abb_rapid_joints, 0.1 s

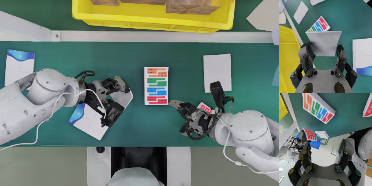R joints 16 -25 -35 -124 112 36 -9, 290 -118 161, 4 55 -83, -80 -48 -36, 96. L joints -2 -50 35 -91 76 -24 24, 344 63 107, -14 -71 -69, -77 52 -37, 75. Camera 452 1 876, -13 0 -99, 0 -100 0
T_ROB_R: MoveAbsJ [16.0,-24.5,-35.5,-124.4,111.6,36.0,-8.6], vmax, fine, tool0;
T_ROB_R: g_MoveTo 95.7;
T_ROB_L: MoveAbsJ [-1.9,-50.0,34.7,-91.2,75.8,-24.4,24.0], vmax, fine, tool0;
T_ROB_L: g_MoveTo 74.9;

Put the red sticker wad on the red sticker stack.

T_ROB_R: MoveAbsJ [12.8,-24.7,-35.0,-122.7,112.7,30.9,-2.4], vmax, fine, tool0;
T_ROB_R: g_MoveTo 96.8;
T_ROB_L: MoveAbsJ [2.1,-47.7,33.4,-93.2,73.0,-19.3,26.9], vmax, fine, tool0;
T_ROB_L: g_MoveTo 47.7;
